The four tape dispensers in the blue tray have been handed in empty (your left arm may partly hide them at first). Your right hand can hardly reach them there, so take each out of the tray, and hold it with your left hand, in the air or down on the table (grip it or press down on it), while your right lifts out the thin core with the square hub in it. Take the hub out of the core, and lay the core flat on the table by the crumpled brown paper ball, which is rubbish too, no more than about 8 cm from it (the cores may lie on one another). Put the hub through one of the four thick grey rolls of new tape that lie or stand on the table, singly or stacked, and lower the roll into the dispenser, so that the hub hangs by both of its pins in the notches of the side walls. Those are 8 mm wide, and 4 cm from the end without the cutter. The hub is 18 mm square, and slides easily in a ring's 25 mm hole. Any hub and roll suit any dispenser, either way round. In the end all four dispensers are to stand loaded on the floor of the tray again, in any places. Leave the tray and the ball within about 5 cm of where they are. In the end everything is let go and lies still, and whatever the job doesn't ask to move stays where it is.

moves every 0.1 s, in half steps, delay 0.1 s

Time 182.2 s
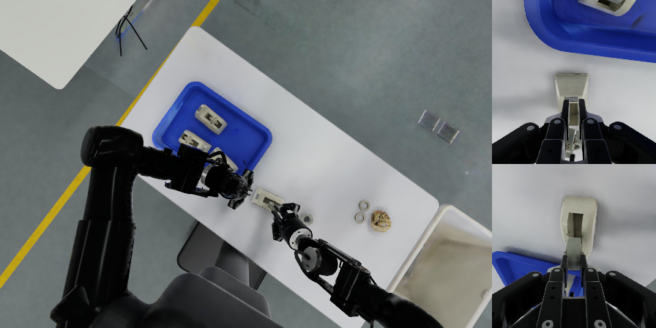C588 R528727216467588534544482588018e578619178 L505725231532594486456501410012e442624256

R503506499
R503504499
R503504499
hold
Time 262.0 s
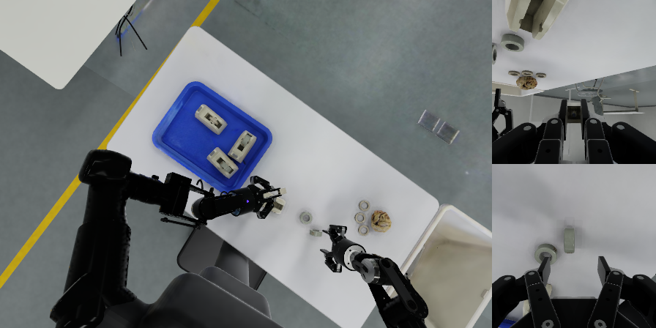C588 R570729191477597501514502599062e595624147 L529713233580557517520500402017e429645243

hold
hold
hold
hold
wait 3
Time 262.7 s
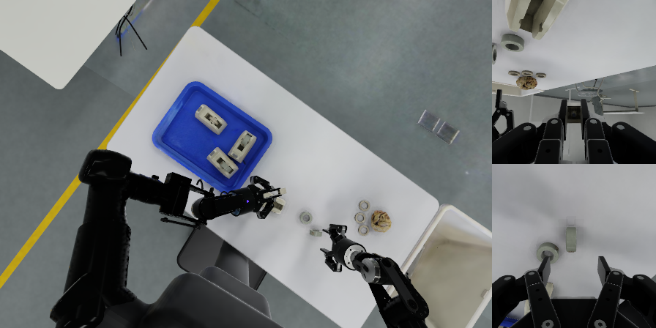C588 R570729192477597502514501599062e595624147 L529713233580557517520500402017e429645243

hold
hold
R497512501500500500478
R495522501500500500478
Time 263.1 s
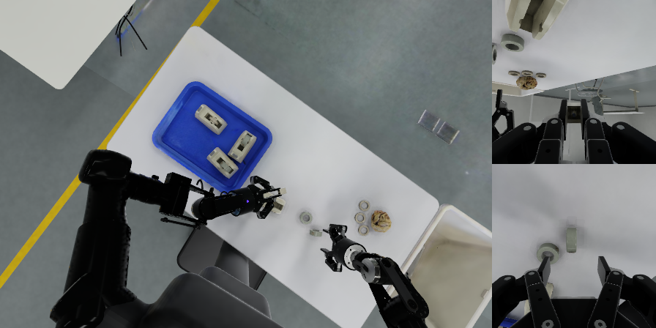C588 R570729192477597502514501599058e595624147 L529713233580557517520500402017e429645243

R493532503500500500486
R492538502e487508534
R492542502e485506540
R491544504
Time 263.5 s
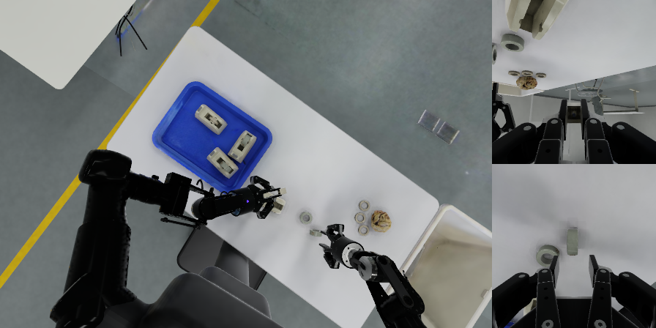C588 R570732192477597502514501599041e594626149 L529713233580557517520500402017e429645243

R495544509
R495544509
R495534509e482506538
R494532506e482504538
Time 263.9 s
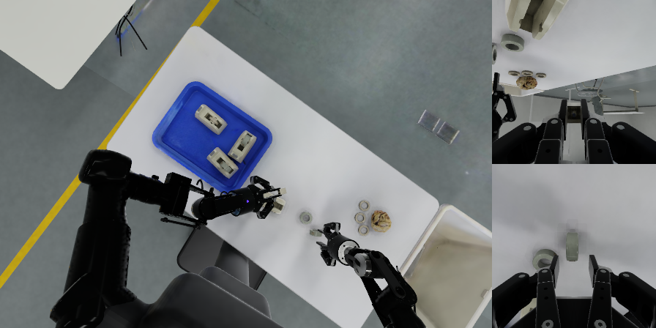C588 R569737192477597502514501599041e592627153 L529713233580557517520500402017e429645243

R493532503
R498526508
R499524506
R499516506
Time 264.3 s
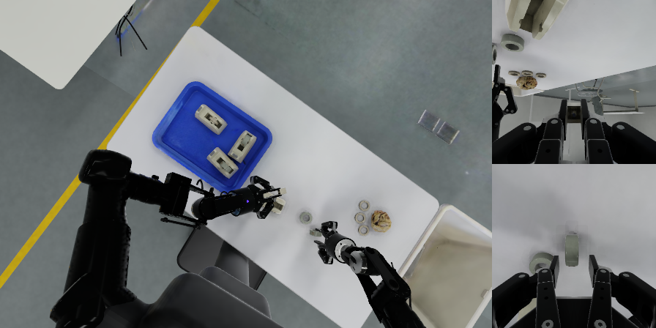C588 R568741192477597502514502599041e590628156 L529713233580557517520500402017e429645243

R500510504e492498518
R499506502e494496515
R499504502
R500500504500500500460
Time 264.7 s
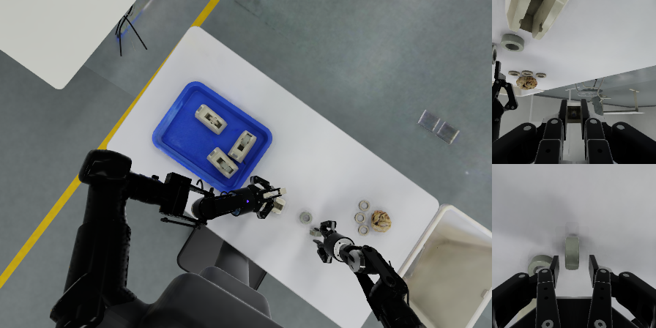C588 R568743192477597502514502599041e589629158 L529713233580557517520500402017e429645243

R500500504500500500460
R501498503500500500475
R501498503500500500483
R501498503500500500483
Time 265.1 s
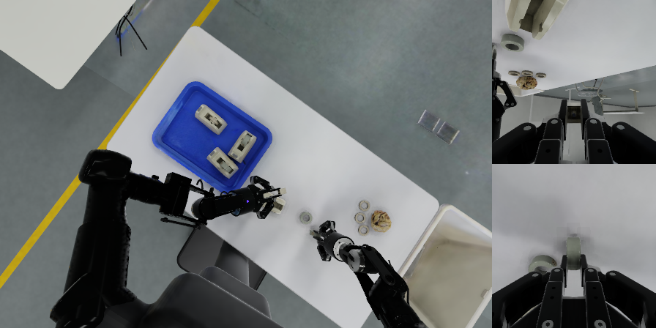C588 R568743193477597502514502599019e589628159 L529713233580557517520500402017e429645243

R500500500500500500483
R500488500
R500478500
R501468498
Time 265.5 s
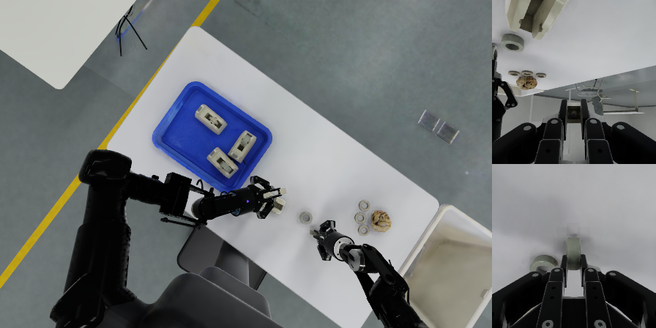C588 R568742193477597502514501599019e589628159 L529713233580557517520500402017e429645243

R502462497
R502458497e514456504
R501456498e514452508
R502466497
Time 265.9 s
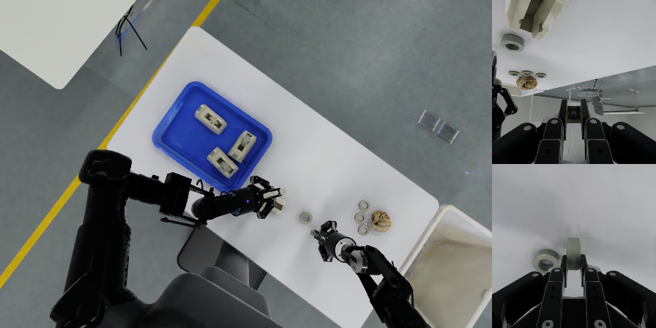C588 R568738193477597502513501599019e590624159 L529713233580557517520500402017e429645243

R502476497
R502484497
R502490497
R502494497
